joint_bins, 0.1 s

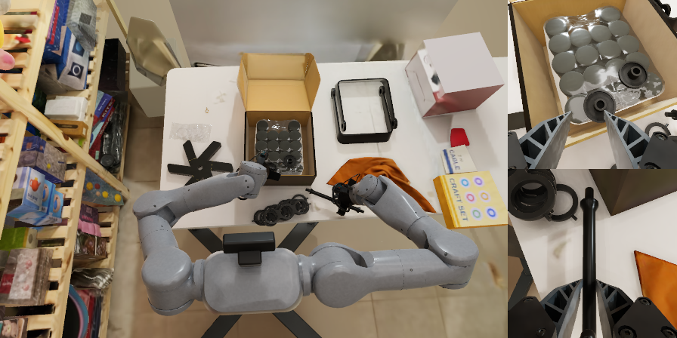R joints 39 -1 -78 -107 37 19 34, 289 -322 43, 16 32 -93, 90 -45 0, 13. L joints 40 -68 -20 -114 -119 35 87, 389 -54 158, 47 -19 -86, -38 -93 1, 35. Camera -29 -16 1314, 34 0 -94, -5 -100 -2

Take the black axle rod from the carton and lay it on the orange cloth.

122 122 129 130 133 124 123 0 127 125 129 131 125 128 129 98
